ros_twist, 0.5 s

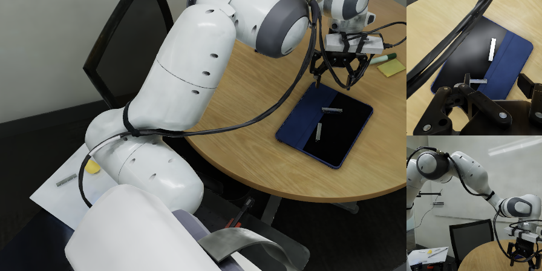R 596 -140 113, -30 -16 -94, -50 87 1, 76. Camera -333 -362 1120, 48 34 -81, 57 -82 0

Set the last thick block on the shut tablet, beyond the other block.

finished: true
